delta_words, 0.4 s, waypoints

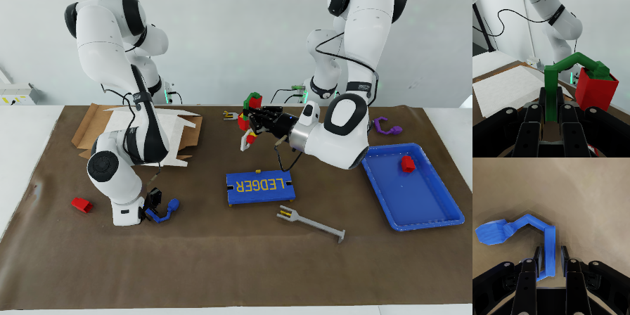R -260 858 376, 8 99 10, -64 13 -76, 28. L 50 607 601, -76 18 62, 64 12 76, 14. Camera 876, 2 82 58, 100 -2 0

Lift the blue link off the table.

R right 1 down 3 away 3 tipnear 1 close 1 L right 0 tipaway 0 close 13
